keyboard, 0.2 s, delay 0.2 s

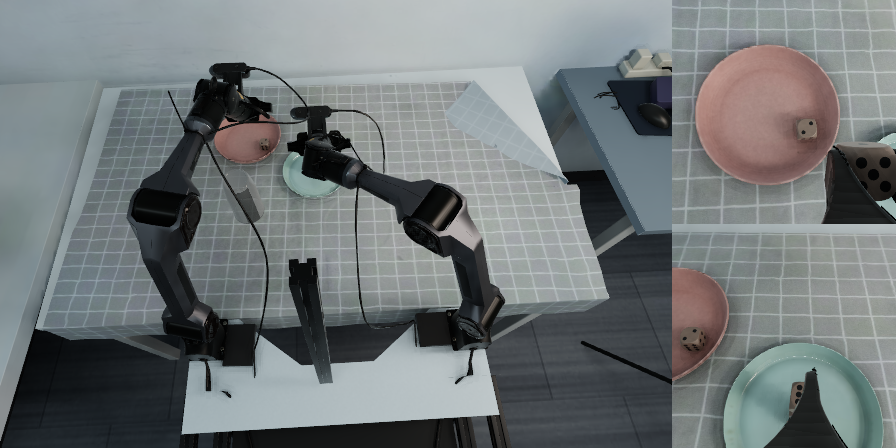R -54 763 628, -2 65 76, 100 -2 5, 49. L -229 730 685, 4 82 57, 100 -4 -1, 26. Camera 937, -2 89 46, 100 2 0

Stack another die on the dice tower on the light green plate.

R> d11 f1 w6 q2 L> d9 r2 s14 i1 x26
